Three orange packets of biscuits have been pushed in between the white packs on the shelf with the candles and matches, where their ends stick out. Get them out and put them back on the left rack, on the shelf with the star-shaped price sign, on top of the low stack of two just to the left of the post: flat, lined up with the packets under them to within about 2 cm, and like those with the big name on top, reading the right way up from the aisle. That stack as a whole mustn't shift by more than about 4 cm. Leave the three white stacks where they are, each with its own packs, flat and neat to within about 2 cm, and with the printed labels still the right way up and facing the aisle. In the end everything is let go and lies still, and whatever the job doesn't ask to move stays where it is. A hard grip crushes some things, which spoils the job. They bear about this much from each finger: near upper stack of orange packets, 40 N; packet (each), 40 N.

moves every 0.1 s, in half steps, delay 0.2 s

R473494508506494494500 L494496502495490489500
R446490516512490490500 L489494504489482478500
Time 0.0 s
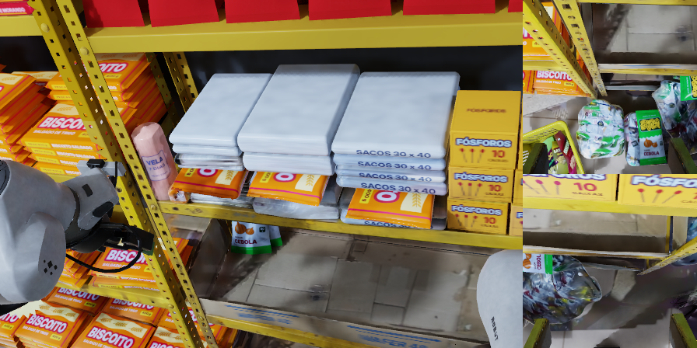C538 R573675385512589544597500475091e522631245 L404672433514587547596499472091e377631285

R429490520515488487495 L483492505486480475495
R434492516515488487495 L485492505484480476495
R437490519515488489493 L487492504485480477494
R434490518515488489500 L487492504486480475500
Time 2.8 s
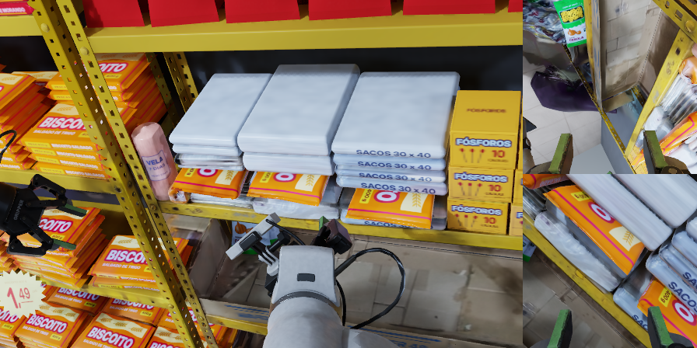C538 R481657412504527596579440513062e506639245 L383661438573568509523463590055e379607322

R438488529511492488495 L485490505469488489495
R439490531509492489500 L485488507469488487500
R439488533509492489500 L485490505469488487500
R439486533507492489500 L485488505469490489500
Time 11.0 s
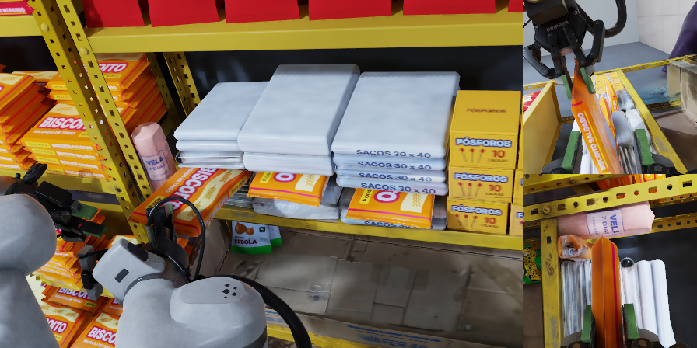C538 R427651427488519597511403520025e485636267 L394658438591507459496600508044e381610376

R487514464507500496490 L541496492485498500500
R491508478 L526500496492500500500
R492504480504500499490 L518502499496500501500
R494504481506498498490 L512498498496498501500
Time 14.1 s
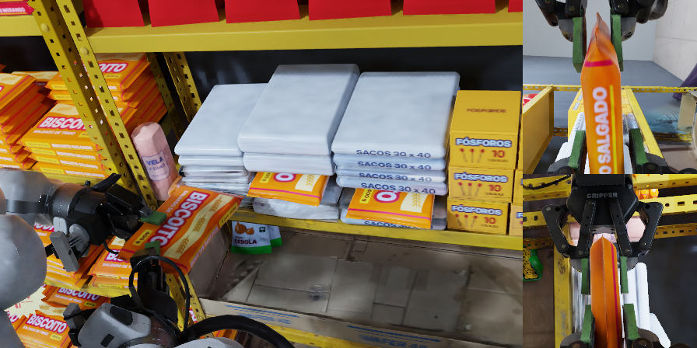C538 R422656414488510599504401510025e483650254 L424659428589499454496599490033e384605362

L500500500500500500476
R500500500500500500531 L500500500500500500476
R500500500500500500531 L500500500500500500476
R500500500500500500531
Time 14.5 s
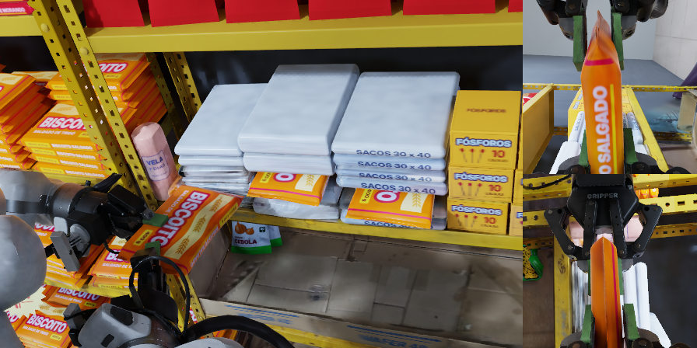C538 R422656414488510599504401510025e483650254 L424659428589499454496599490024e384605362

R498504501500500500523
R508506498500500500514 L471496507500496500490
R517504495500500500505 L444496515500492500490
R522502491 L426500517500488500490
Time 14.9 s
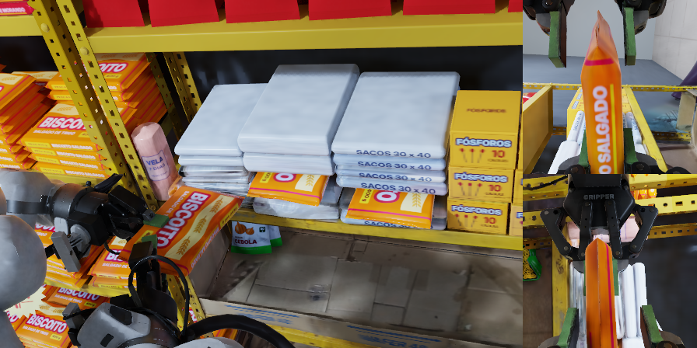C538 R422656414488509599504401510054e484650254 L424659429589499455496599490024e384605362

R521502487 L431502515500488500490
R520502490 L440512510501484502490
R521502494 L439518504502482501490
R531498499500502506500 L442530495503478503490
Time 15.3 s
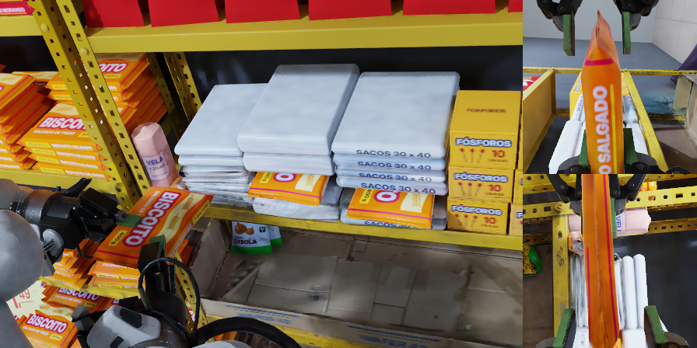C538 R426656412488509599504401510057e485651252 L411660432593500463496599490024e382606363

R540498502499504511500 L447536491503476503490
R550498508498504515500 L450538492504472505490
R554500511497504518500 L446536494504472505490
R557498514498506520500 L448538499504470505490
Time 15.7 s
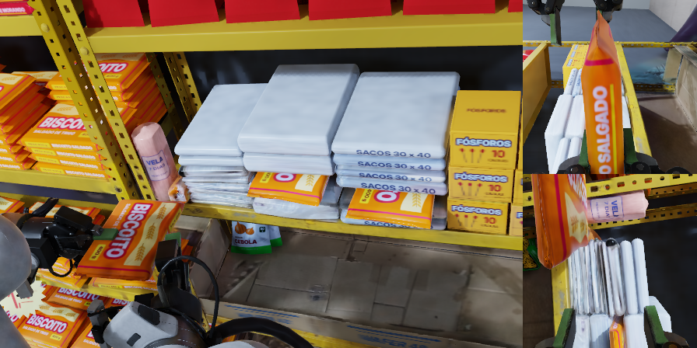C538 R434656412490509599511401510057e486651251 L397667432598503482495600491024e379605360

R554498513500506519500 L448540501504470505490
R554498511499506517500 L450542507502468506490
R554498513499506517500 L449538510502468506490
R554498513497506518500 L450538515502466506490
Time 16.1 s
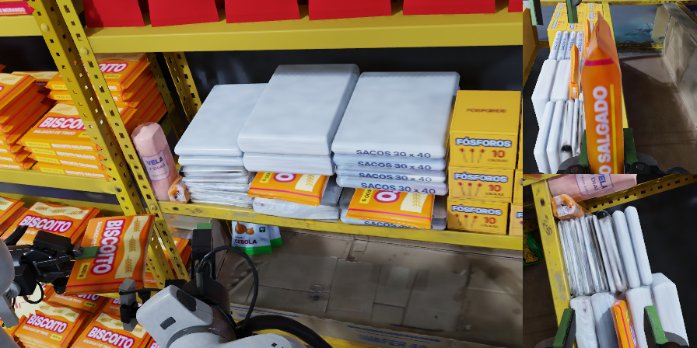C538 R446655415494509599525404510057e487651250 L385676432600508505493599492024e377605354

R552498513498506520500 L451540517502466506490
R553500515498506520500 L451538519502466506490
R551500516499506517500 L452538521502466506490
R551500516499506517500 L451538523502466506490
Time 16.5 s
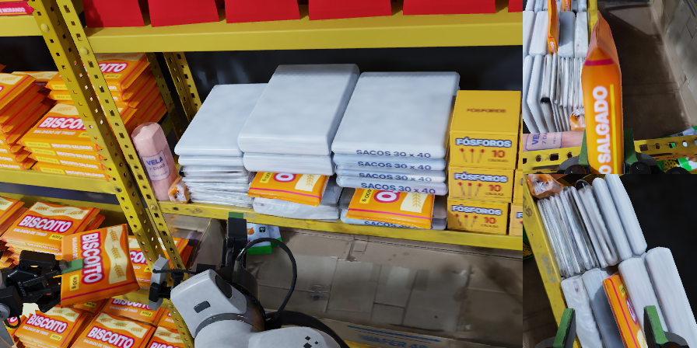C538 R456654417497509600537408510057e487651251 L376684435596512526490599491024e376605350

R551498516498504520500 L453540525502466506490
R552498520496506520500 L452538527502464506490
R555500523496506520500 L452538529500464506490
R551500524498506521500 L454536529500464506490
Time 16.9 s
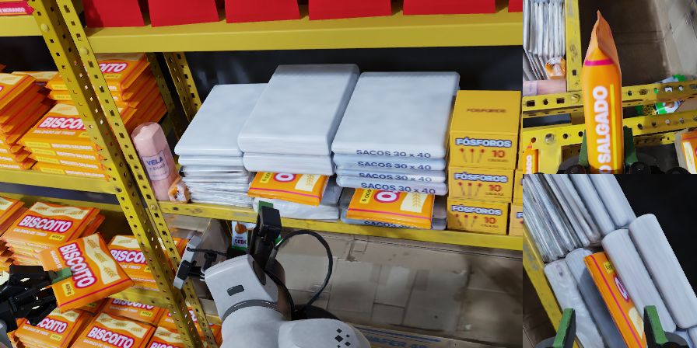C538 R467653421501510599550414508057e486649253 L365692440586516549488599488024e376605347

R551500522498506521500 L454538529500466506490
R529502514499504511500 L474522518499480502490
R506500505 L478518517499482502490
R493502498 L473518521499480504490
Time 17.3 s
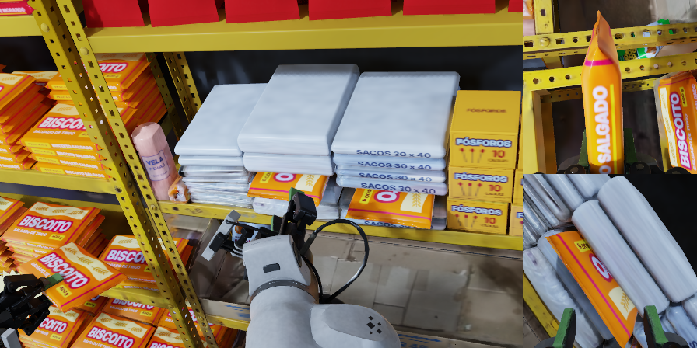C538 R478653426504512599562422507057e485645257 L355701446570520569487598484024e376605345

L469524522499478504490
L489512512501490502490
L486508510501490502490
L485512511499490502490
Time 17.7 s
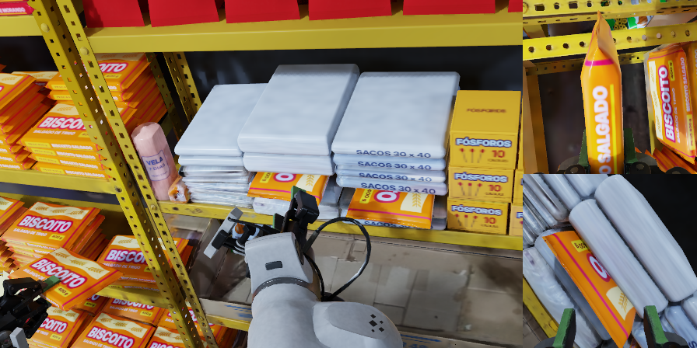C538 R477653425504512599562422507057e485645257 L350704450561522576487598482024e376605345

L487514512499488502490
L491508511501492502490
L490508509501492502490
L490508507501492502490
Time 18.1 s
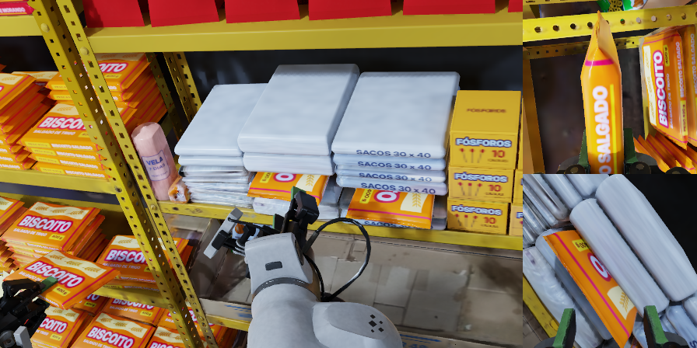C538 R477653425504512599562422507057e485645257 L348707451555523580487597480024e376605346

L488510510501492502490
L492508509501494502490
L495504506
L499500502
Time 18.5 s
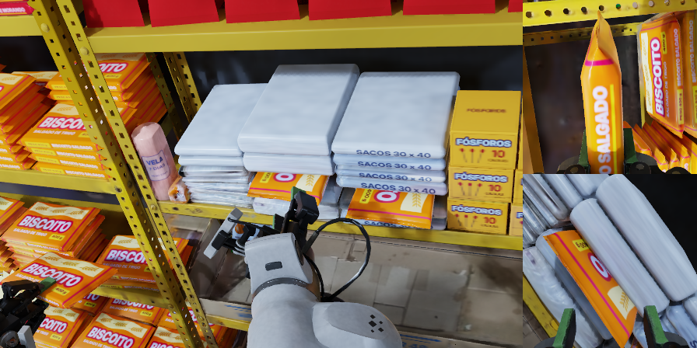C538 R477653425504512599562422507057e485645257 L345708453550524583488597480024e376605346

hold
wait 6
L513502528496490499490
L525504553494480500490
L538508568492478502490
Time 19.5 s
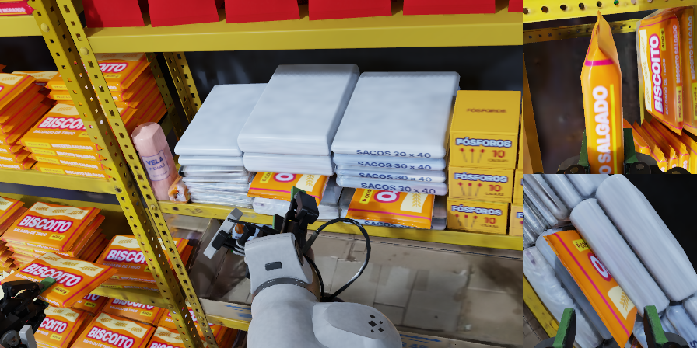C538 R477653425504512599562422507057e485645257 L345708454548524584488597479024e377604346

L534508563494478502490
L523506562496482501490
L526504565498488501490
L521504569
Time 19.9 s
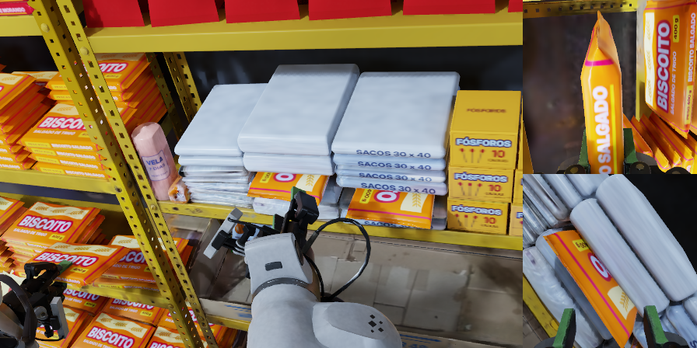C538 R477653425504512599562422507057e485645257 L352709468535528589491596473024e379604347

L515508571
L519506569
L521504567
L519504568
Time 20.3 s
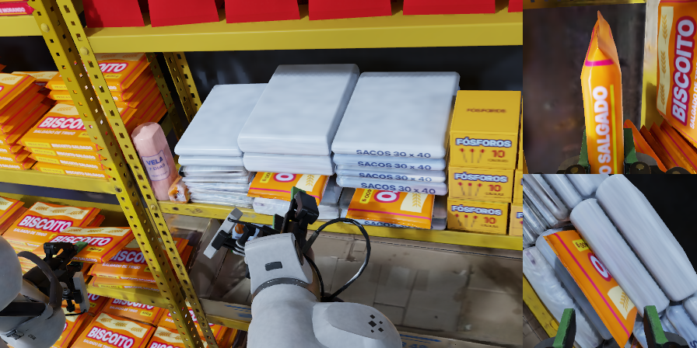C538 R477653425504512599562422507057e485645257 L357710482533529590492596473024e381605356

L517506570
L521508567
L523510560
L535518533
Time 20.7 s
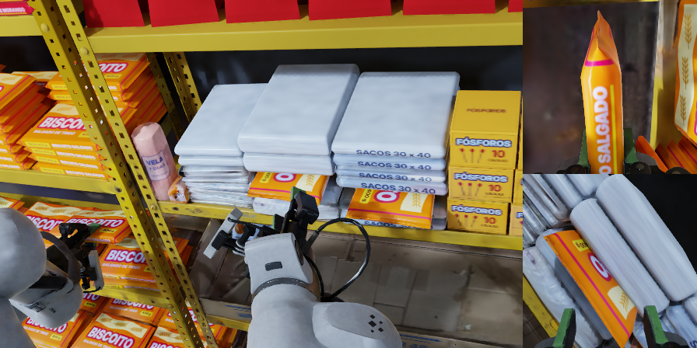C538 R477653425504512599562422507057e485645257 L362710495533528590492596473024e383607367

L548526513
L543542497
L530550497
L509564501
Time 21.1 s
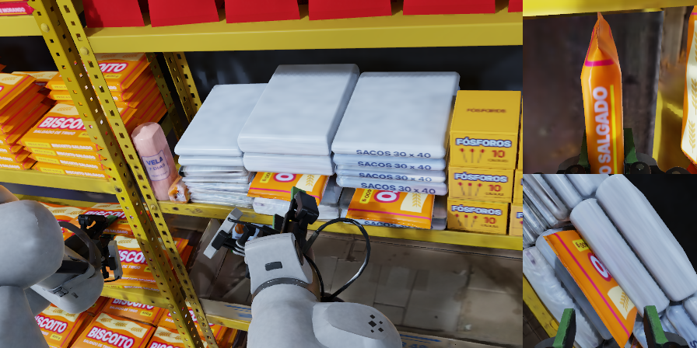C538 R477653425504512599562422507057e485645257 L371715499533529590492596472024e386609374

L502570506
L494572508
L494572508
L499550504
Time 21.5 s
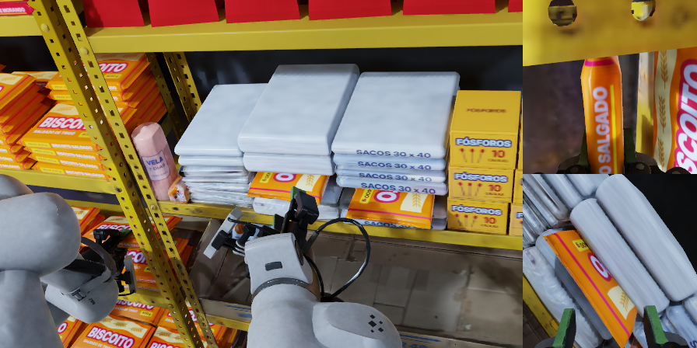C538 R477653425504512599562422507057e485645257 L372727499533529590492596472024e387612381

L498528501
L498512501
L498516499
L499516498
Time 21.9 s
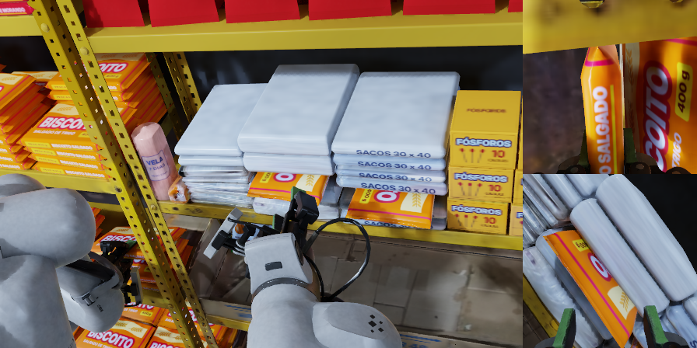C538 R477653425504512599562422507057e485645257 L371735500533529590492596472024e388617390

L498508501
L498504501498498501514
L500504500498498501510
L499508496485496505514
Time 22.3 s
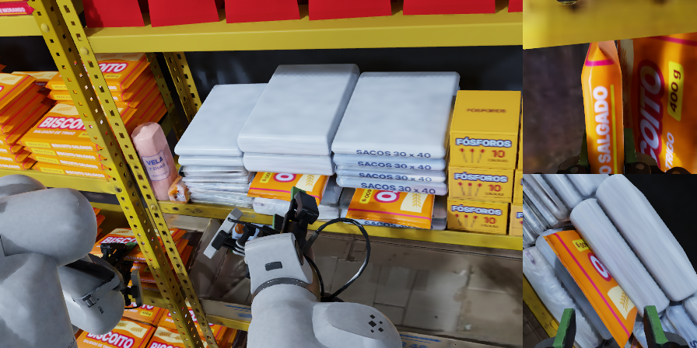C538 R477653425504512599562422507057e485645257 L371737500532529590492596473024e388617390

L495514491471494507506
L495508491467492508507
L496508489471494507500
L489514464483498505500
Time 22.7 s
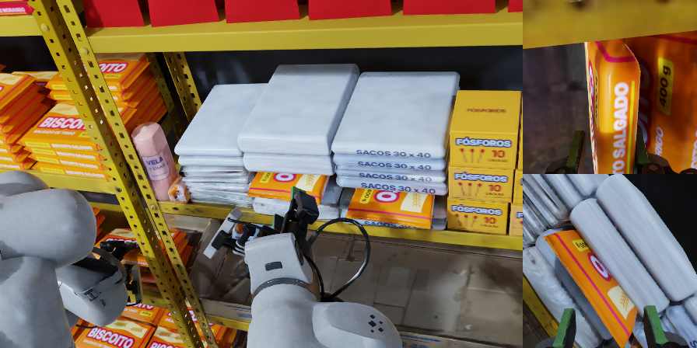C538 R477653425504512599562422507057e485645257 L370738499527543586489590458039e389615387

L480506450494500502500
L476502434
L478502436
L483480430504512499500
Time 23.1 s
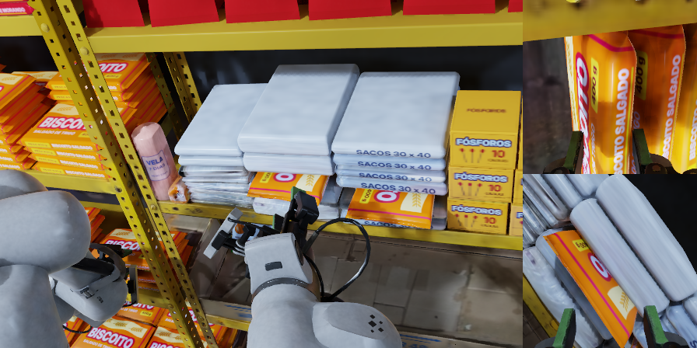C538 R477653425504512599562422507057e485645257 L367739492525550583488587451042e389612382

L482456422510522497500
L473440412515528493500
L477446413513528496500
L483452417511528496500
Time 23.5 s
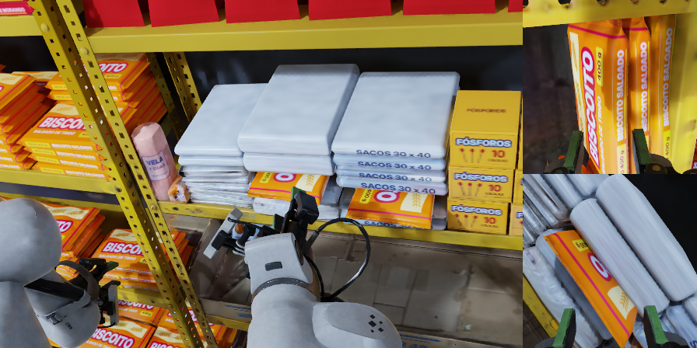C538 R477653425504512599562422507057e485645257 L363733478534545583485589458042e383608371

L482448420511526496500
L488470447507516496500
L496496480
L508512506
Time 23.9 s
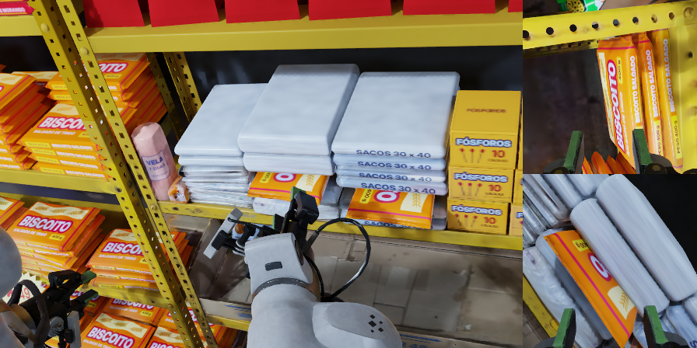C538 R477653425504512599562422507057e485645257 L358721463549535579481593470042e378605358

L501508504
L496504499
L499504498
hold
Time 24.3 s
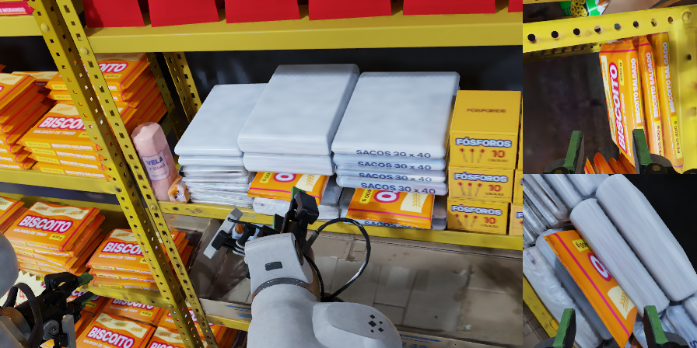C538 R477653425504512599562422507057e485645257 L359721462550535579481594470042e378605357

hold
hold
hold
R498504507500498487500
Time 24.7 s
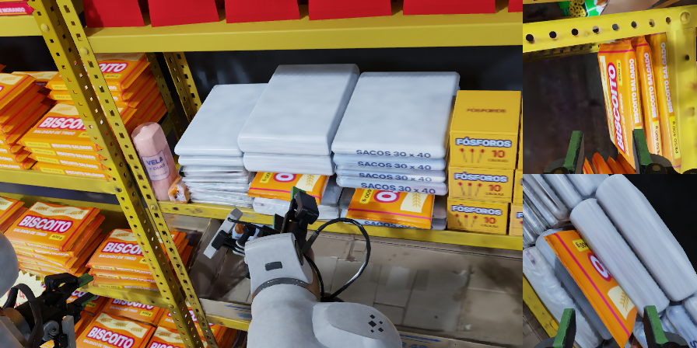C538 R477653425504512599562422507057e484645258 L359722462551536579481593470042e378605357

R494510514503496474500
R492512521504496472500
R492512523506496471500
R489510520504494472500
R491510517504494472500
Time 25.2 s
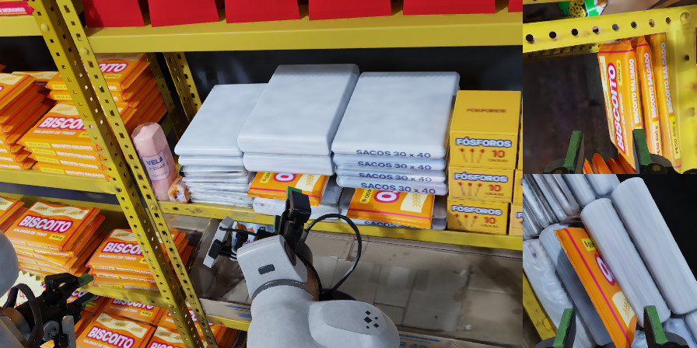C538 R476655429504509600545411506057e479649261 L359722462551536579481593470042e378605357

R493510517502496472500
R493510517503496474500
R492510521504496472500
R494510527505494467500
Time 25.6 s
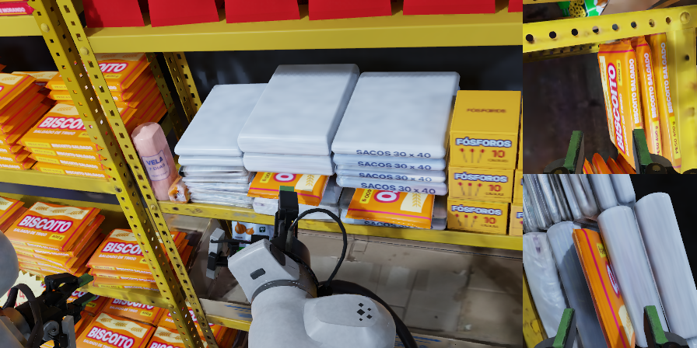C538 R474657432502507600528404506057e473654266 L359722462551536579481593470042e378605357

R496508541503494470494
R496506549503494474494
R499500551502498485494
R497500545
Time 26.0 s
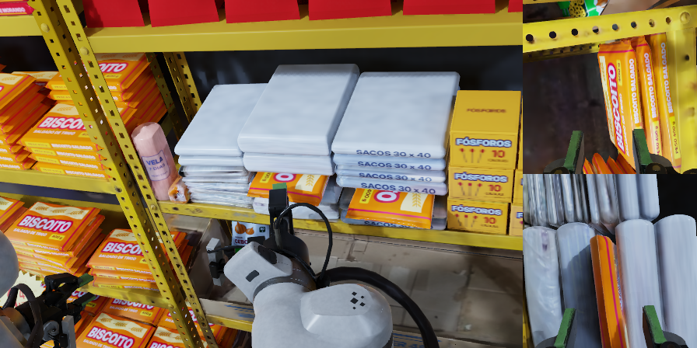C538 R473659438500504600506400504053e466661274 L359722462551536579481593470042e378605357

R496500522
R497500505e504486505
Re505486496
hold
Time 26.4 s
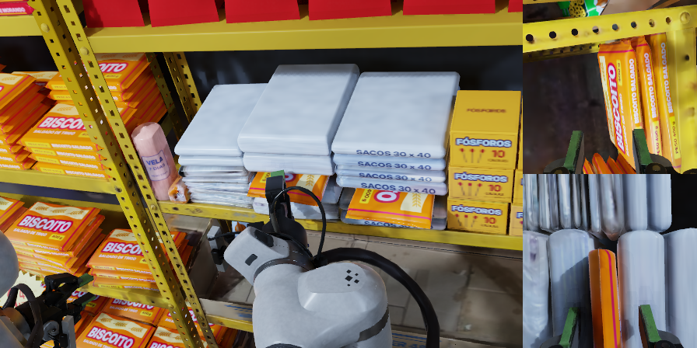C538 R473659445500503600501400503049e463662283 L359722462551536579481593470042e378605357

hold
hold
hold
hold
hold
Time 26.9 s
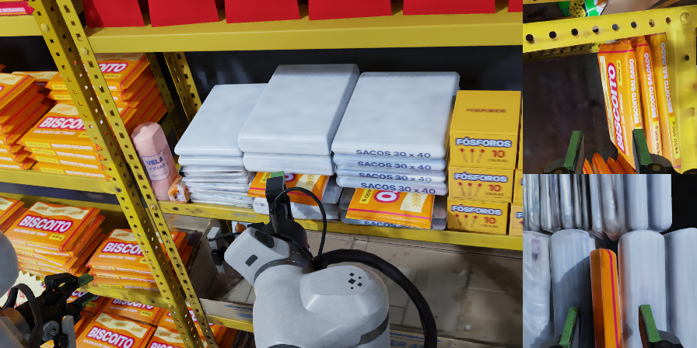C538 R473659445500503600501400503049e463661283 L359722462551536579481593470042e378605357

R499500498500498500460
R500500500500500500460
R500500500500500500460
R498498501500500500464
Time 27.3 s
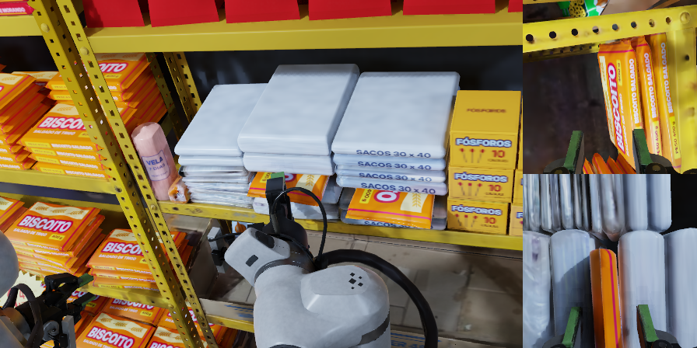C538 R473659445499503600501400503036e464660283 L359722462551536579481593470042e378605357

R498484501489500505473
R498466501480500508477
R498454501472500511477
R499454498473500508477
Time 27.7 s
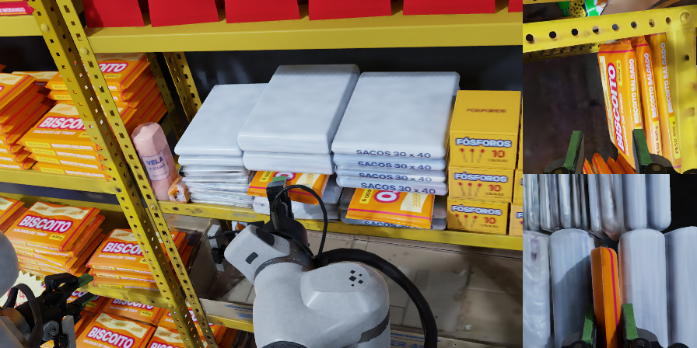C538 R473657445500509600505401509023e470651282 L359722462551536579481593470042e378605357

R498460499477500507490
R498460499479500506490
R496460501479498506490
R496458501479498506490
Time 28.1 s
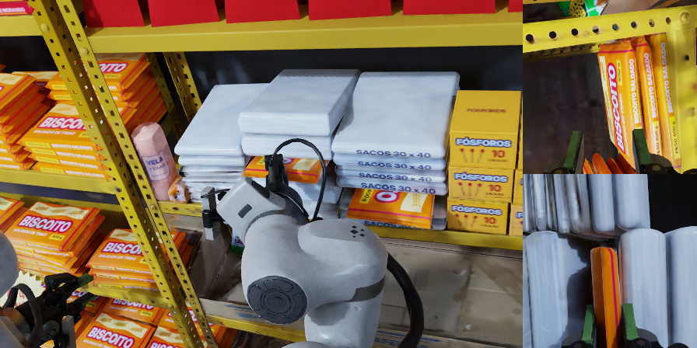C538 R474650445499525597510404525023e489625280 L359722462551536579481593470042e378605357

R494464495483500507490
R493472492487500506490
R490484482497500503490
R490492480502500501490
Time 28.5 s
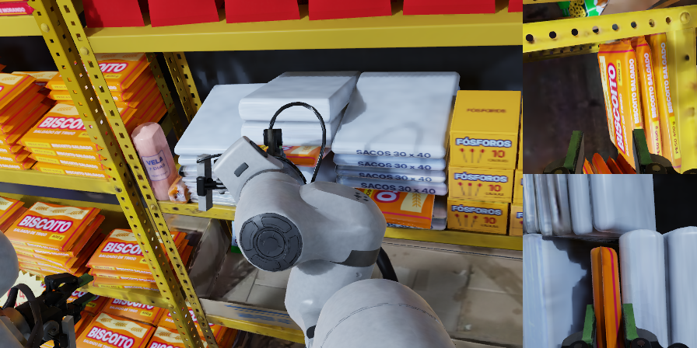C538 R474643445497539592516409539023e512610282 L359722462551536579481593470042e378605357

R492498480508500500490 L522480491499510496500
R492500480508500500490 L544460480500520494500
R493498485506500500490 L542454479500520494500
R494496487506500500490 L539458476500520494500
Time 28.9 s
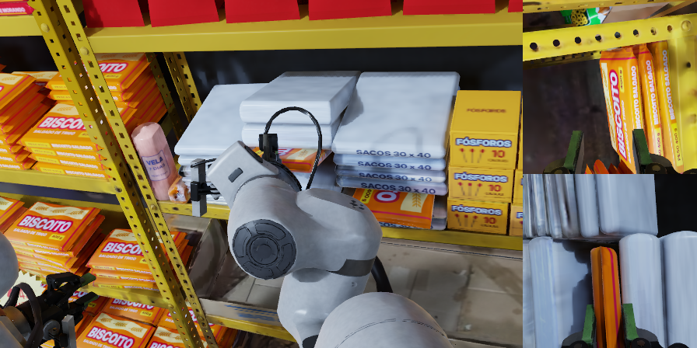C538 R472644441497537593515408537023e512612279 L363718460557535574480594471042e378605354

R493498483508500500490 L547458475500524494500
R492498481508500500490 L540458479500520494500
R492498480508502500490 L538458480500518494500
R490496482506500500490 L547458477500522494500
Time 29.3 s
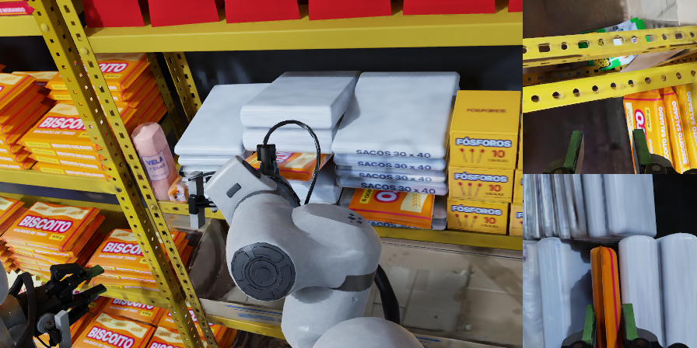C538 R471645438497534594515407534023e508615275 L371710456569532565481595474042e379604347

R493496483506500500490 L542460481500520494500
R492498481506500500490 L538456480500520494500
R492498480508500500490 L545456476500522494500
R490498480508500500490 L542458481500520494500
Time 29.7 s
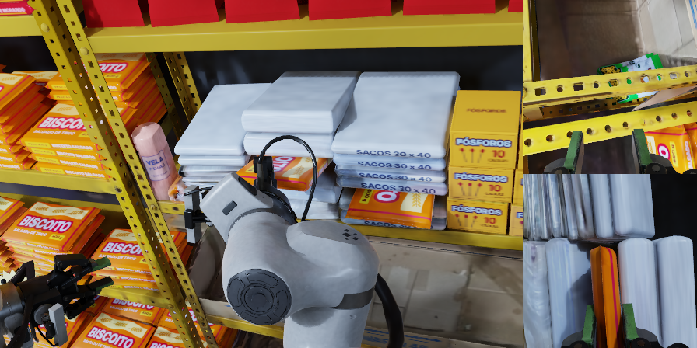C538 R470646435498531595515406531023e505618271 L379703452578529555481596477042e379604342

R490498480506500500490 L540458481500520494500
R489496478504500499490 L547456477500522494500
R489498478504500499490 L540458481501520496500
R490498476506500500490 L540458481500518494500
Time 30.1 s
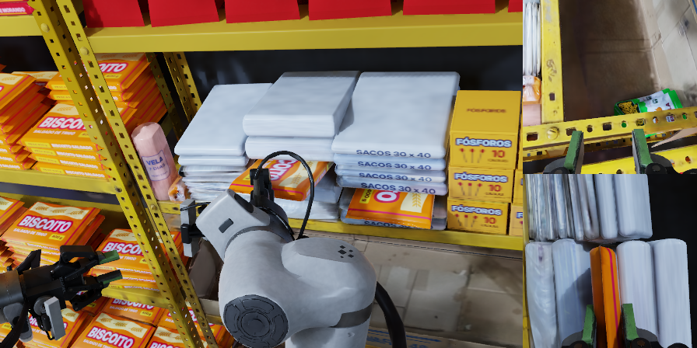C538 R468647431498528596514405528023e502622266 L388694447587524542483596480042e380604339

R490498476506500500490 L545458476500522492500
R491498478 L540460481500520494500
R491498478504500499490 L539458484501520496500
R490500476506500498490 L545454478502522493500
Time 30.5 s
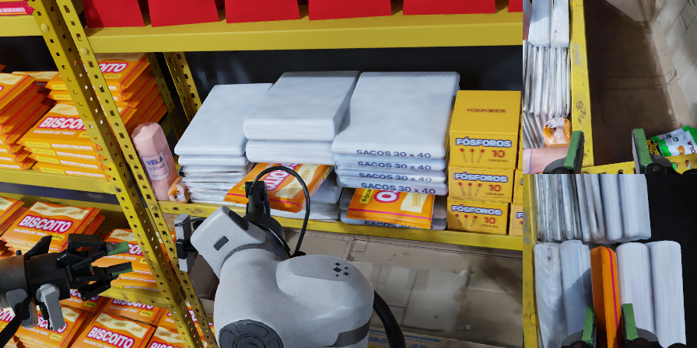C538 R466648426498525597513404525023e500627261 L398684443594520527485597482042e380604337

R491500478 L542458481500520494500
R490500476 L538460482500520494500
R490496476502500501490 L543456476500522494500
R490496476 L540458481500520494500
